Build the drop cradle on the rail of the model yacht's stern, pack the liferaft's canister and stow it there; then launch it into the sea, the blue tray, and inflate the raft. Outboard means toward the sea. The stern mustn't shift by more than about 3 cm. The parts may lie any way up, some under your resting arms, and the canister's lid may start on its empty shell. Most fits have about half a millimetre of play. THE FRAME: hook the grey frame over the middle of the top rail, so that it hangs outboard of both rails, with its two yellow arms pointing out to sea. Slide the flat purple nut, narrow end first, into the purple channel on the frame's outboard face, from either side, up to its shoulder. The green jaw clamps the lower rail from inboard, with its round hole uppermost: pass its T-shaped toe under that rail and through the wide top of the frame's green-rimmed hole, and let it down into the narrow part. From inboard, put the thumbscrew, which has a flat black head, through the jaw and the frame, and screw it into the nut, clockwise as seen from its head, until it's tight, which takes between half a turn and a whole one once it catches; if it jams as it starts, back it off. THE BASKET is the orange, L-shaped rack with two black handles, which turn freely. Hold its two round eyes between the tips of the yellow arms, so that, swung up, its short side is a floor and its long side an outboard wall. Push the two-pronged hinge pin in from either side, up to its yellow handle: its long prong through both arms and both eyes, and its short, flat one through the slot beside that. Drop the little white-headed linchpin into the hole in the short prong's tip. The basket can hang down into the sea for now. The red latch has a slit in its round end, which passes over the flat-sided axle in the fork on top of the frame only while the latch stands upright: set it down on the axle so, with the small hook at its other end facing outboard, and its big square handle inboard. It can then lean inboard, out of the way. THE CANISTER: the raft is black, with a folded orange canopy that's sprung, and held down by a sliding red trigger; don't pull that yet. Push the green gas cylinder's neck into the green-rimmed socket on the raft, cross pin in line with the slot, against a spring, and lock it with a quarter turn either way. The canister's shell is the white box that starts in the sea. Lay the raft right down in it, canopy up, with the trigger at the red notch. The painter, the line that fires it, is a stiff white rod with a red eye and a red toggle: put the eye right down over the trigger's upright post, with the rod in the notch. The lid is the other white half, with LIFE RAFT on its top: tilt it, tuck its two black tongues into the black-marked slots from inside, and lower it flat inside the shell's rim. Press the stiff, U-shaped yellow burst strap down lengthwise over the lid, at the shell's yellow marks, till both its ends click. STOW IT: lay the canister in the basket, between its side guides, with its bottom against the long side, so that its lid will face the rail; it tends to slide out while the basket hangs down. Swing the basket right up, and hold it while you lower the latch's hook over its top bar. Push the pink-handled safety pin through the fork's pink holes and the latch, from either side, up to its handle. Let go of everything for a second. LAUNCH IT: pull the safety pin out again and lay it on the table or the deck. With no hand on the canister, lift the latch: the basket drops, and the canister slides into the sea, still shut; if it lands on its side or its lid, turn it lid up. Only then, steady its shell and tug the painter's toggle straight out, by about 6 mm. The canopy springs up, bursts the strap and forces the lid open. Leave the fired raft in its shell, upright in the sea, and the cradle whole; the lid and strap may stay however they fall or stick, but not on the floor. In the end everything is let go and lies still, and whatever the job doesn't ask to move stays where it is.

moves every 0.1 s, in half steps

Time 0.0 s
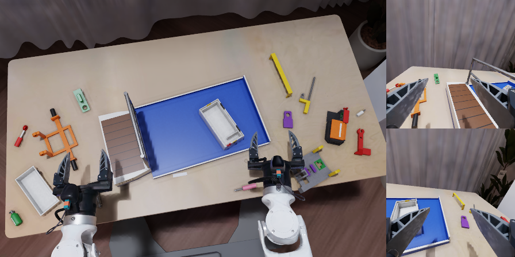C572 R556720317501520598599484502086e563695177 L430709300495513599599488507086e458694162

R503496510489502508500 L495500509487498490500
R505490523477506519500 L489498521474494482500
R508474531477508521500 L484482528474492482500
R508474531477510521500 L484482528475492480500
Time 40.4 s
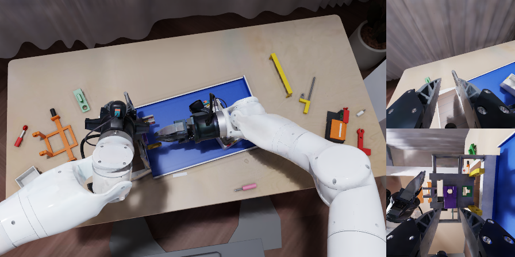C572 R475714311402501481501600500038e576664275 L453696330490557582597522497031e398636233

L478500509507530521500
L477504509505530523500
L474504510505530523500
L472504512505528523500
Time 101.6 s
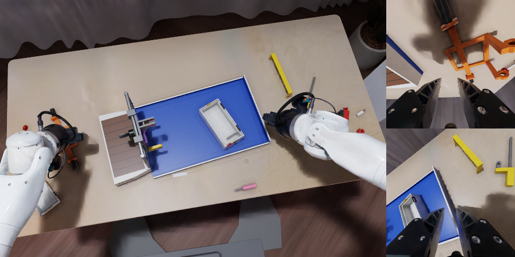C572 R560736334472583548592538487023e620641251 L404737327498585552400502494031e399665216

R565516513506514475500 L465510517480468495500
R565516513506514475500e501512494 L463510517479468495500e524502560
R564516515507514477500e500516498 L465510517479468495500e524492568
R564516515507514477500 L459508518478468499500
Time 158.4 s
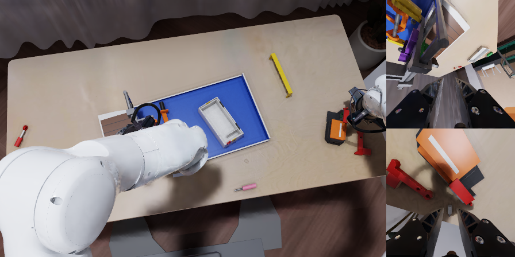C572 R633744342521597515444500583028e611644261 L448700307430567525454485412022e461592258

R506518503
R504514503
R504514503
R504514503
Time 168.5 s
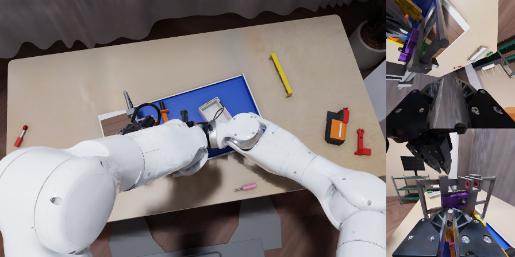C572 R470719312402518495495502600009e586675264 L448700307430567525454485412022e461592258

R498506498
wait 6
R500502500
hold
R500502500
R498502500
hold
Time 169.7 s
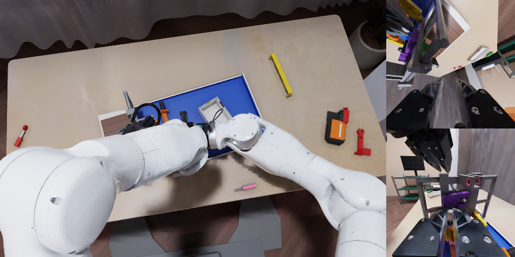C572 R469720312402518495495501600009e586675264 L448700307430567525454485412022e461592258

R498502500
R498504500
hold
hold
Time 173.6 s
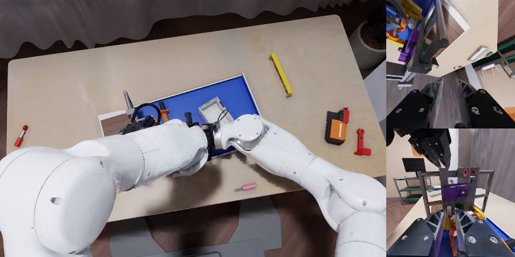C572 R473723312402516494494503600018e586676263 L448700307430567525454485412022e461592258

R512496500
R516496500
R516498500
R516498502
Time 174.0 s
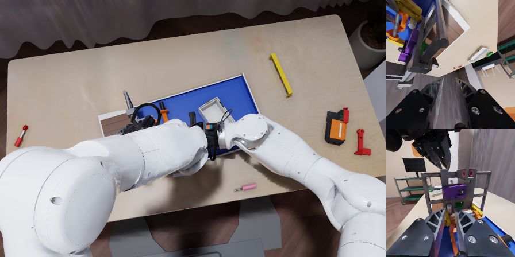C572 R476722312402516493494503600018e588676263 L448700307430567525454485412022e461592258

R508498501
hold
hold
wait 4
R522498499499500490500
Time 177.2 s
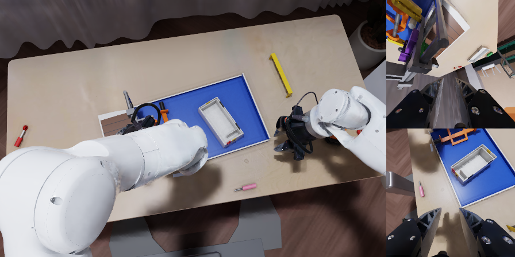C572 R562726312464593496507507599037e621644247 L448700307430567525454485412022e461592258

R573510500499504482500
R573510500499502480500
R572510502499502480500
R572510502499502480500
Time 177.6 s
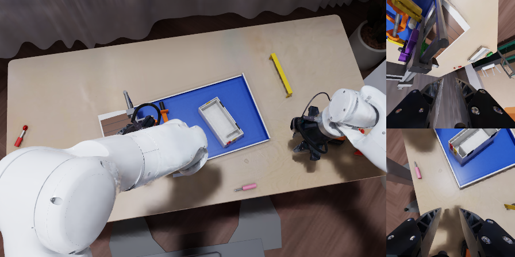C572 R576728312477597495509507599037e623643245 L448700307430567525454485412022e461592258

R575510501499504480500
R575510501499504480500
R573510500499502478500
R572512502499502478500
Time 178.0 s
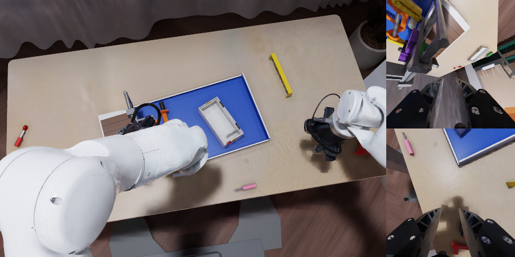C572 R589730312490599495511506599037e623642244 L448700307430567525454485412022e461592258

R572512502499502478500
R573514500499502478500
R571516498499504476500
R571518498498504473500
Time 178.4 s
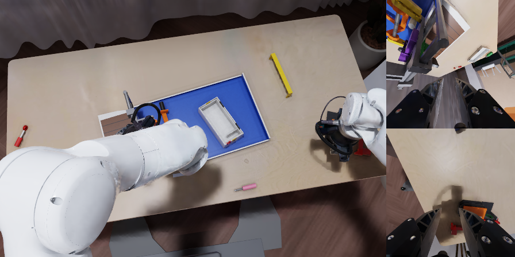C572 R605733312509599494514504599037e623642244 L448700307430567525454485412022e461592258

R571518500498502473500
R566520502498502471500
R567524500498502471500
R536516499498500484500
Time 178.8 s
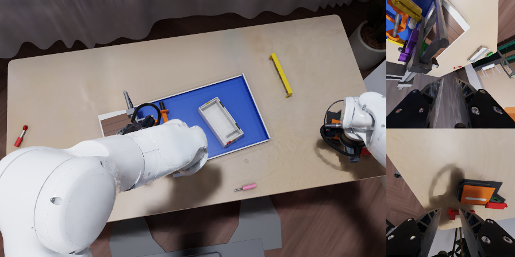C572 R618737312527596493516503599037e622644246 L448700307430567525454485412022e461592258

R533514499498502484500
R540516500499502480500
R541518498499502480500
R524512499498500488500
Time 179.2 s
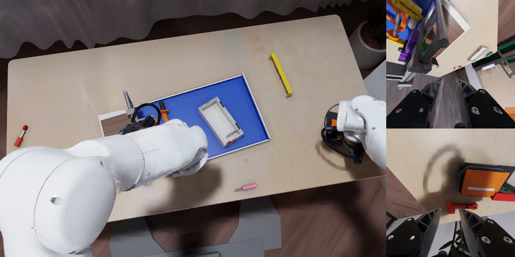C572 R626739312539592492517501599037e620645248 L448700307430567525454485412022e461592258

R518510501499500492500
R520508499499500490500
R522508499499500490500
R516508500499500492500
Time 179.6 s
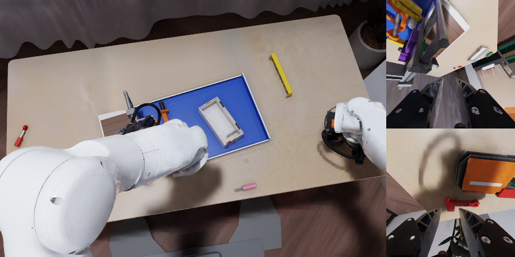C572 R629741312544590492517500599037e620646249 L448700307430567525454485412022e461592258

R516508500499502492500
R514508500499500492500
R514506500499500492500
R514506500499500492500
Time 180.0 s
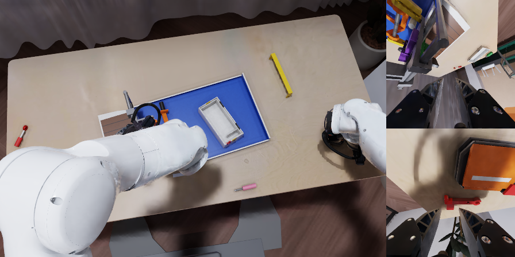C572 R632742312549587492518500598037e619647251 L448700307430567525454485412022e461592258

R508504499
R504504499
hold
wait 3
R508510501
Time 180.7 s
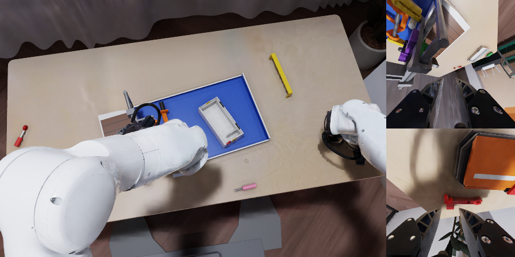C572 R633743312550586491517500598037e618647251 L448700307430567525454485412022e461592258

R512518500500500502500
R511520495
R508514499
R506512501
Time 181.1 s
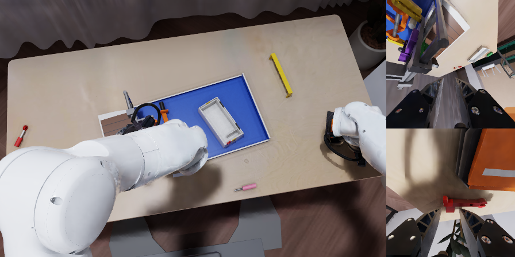C572 R635746311550586491517500598037e618649251 L448700307430567525454485412022e461592258

R506512501
R506512499
R504510499
R502508500
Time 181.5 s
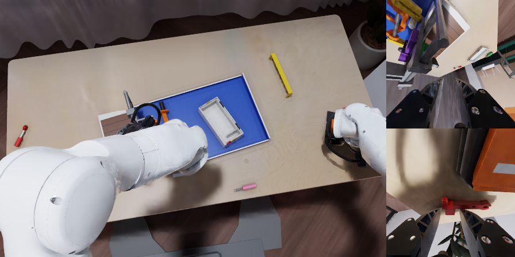C572 R637748311550586491518500598037e617650251 L448700307430567525454485412022e461592258

R502508500
R502504500502500500463
R500500500502500500463
R498500500500500502477
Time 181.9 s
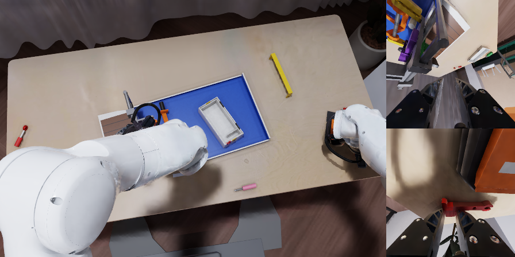C572 R637749311550586492517499598019e617650251 L448700307430567525454485412022e461592258

R498500500500500502482
R500500500500500500482
R500500500500500500482
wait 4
R500484500
R500470500
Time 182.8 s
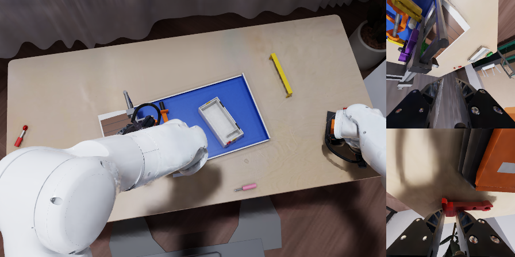C572 R637748311549587491517500599020e618649251 L448700307430567525454485412022e461592258

R502460502
R502460502
R502476502
R502492502
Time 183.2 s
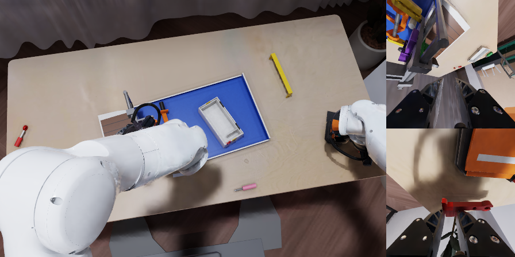C572 R637742311549587492517500599020e620646249 L448700307430567525454485412022e461592258

hold
hold
R498476500 L492500511500506486500
R494452499500502502490 L484498524502512470500
R473444504501510510490 L478494529503512464500
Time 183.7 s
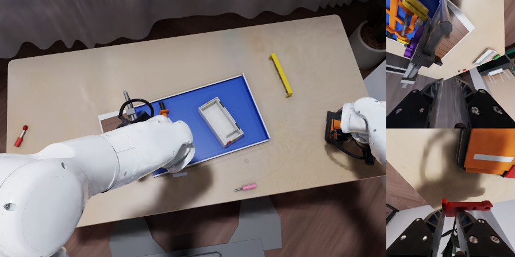C572 R635736310548587490519501598020e621644248 L446700310442576529447493415022e451590255

R455448506502514516490 L480496527501514466500
R440458508501516520490 L478496527501514466500
R437464505499518520490 L478494529501512466500
R432468506499520522490 L478494529501512466500
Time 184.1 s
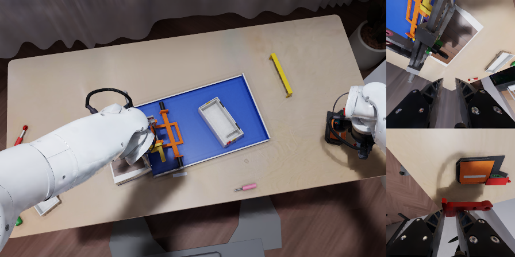C572 R623729310533593484531506595020e621642249 L443700316466588534438507422022e433588247

R430472508501520524490 L477494531501512464500
R432472508501520522490 L475494533501512464500
R432474506501520522490e494480513 L473492532501512466500
R430474506499520522490e494478513 L473492532503512466500
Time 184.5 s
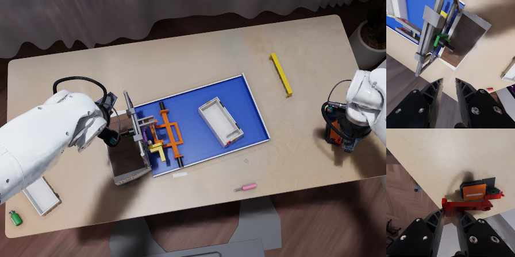C572 R609724311514597479543513589020e620640251 L439699322494593536434524429022e419592240

R439474505499520520490 L475494535503510466500e441540475
R432476506499520522490 L481500519501504480500e464530487
R432476506499520524490 L491500509501500494500
R430478506499520524490
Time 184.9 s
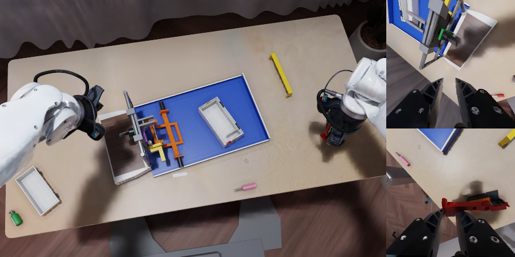C572 R595719311495597477553522582020e619639252 L436698325506593537435532431022e412596237

R433478502499520522490e499488504
R433480502499520522490e500486502
R435478503499520522490
R435478503499520522490
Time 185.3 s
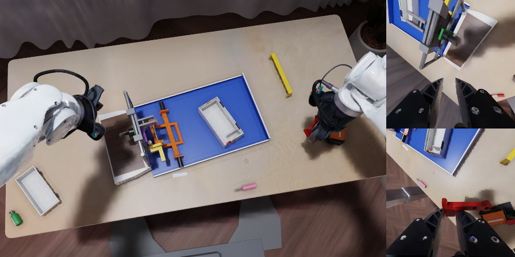C572 R582715312477595478559531574020e619637252 L436698325506593537435532431022e412596237

R433478502499520522490
R439478503499518520490
R439478503499518520490
R435478503499520520490
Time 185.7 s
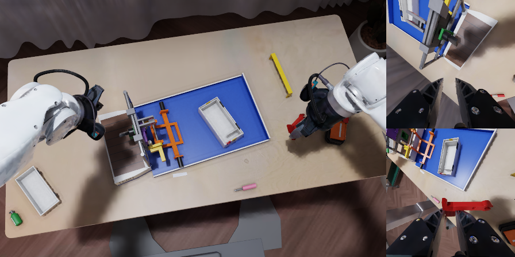C572 R568711312458589482563543564020e619631253 L436698325506593537435532431022e412596237

R433480500499520520490
R433480500499518522490
R435480501497518524490
R433480500497520524490
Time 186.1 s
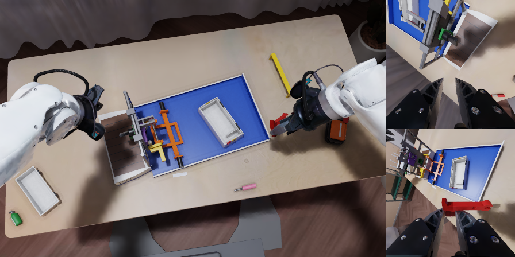C572 R552705313440579489564556553020e620631251 L436698325506593537435532431022e412596237

R431482500499520522490
R434482498499518522490e505498493
R434480498497518524490e503494496
R436482499497520522490
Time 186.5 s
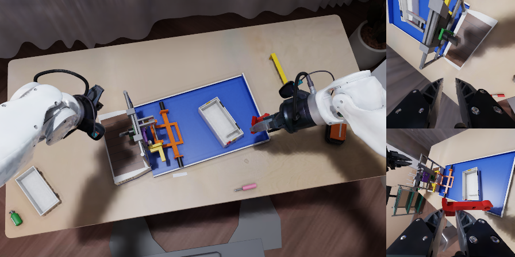C572 R538701314426567499560567543020e621631250 L436698325506593537435532431022e412596237

R432482498499520522490
R432482496499518522490
R432480498497518524490
R432480498497520524490
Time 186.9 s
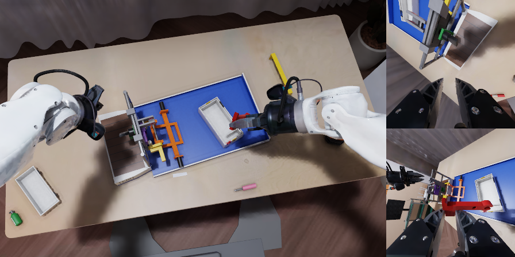C572 R525697315417556508555576534020e621632249 L436698325506593537435532431022e412596237

R432484496497518522490
R430482494497518522490
R430482496497518522490
R428482494499518524490
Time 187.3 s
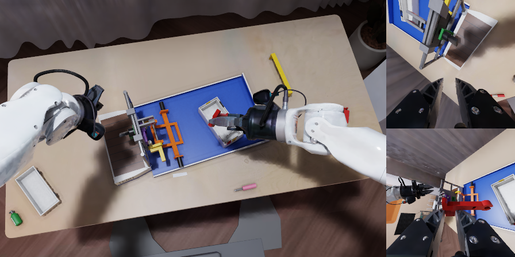C572 R510693316411540523545586525020e620635251 L436698325506593537435532431022e412596237

R428482496499518524490
R428482494497516524490
R428480494497516524490e480534523
R426482493497518524490e476540525
